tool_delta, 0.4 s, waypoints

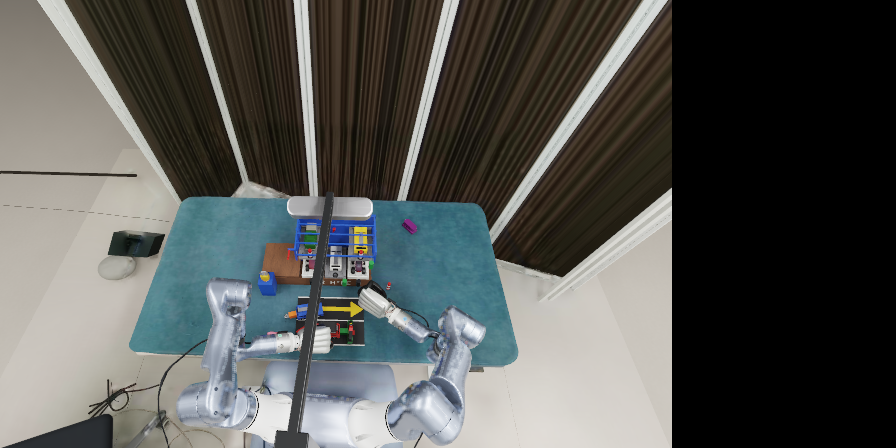R 137 1165 525, 11 72 69, -97 -6 22, 30, tips -22 96 108, -39 122 132, -34 77 77, -48 82 64, -65 80 58. L -59 1217 348, 1 97 26, 100 0 -4, 51, tips -4 92 124, 11 132 148, 13 82 72, 32 78 72, 49 80 66. Camera 1273, 0 82 57, 100 0 0

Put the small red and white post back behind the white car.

R504445545517498508498 L500500500500500500506i500500500
